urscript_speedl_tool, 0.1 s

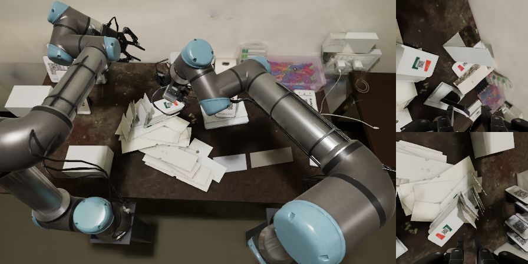R -124 709 541, -40 87 30, -84 -47 26, 17. L -247 715 730, 70 70 12, 42 -55 72, 41. Camera 1055, -1 89 46, 100 1 0

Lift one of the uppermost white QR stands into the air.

speedl(in_tool([0.000, 0.000, 0.000, 0.00, 0.00, 0.00]), a=5) # right
rq_move(205) # right
speedl(in_tool([-0.100, -0.117, -0.085, -0.10, 0.40, 1.07]), a=5) # left
rq_move(137) # left
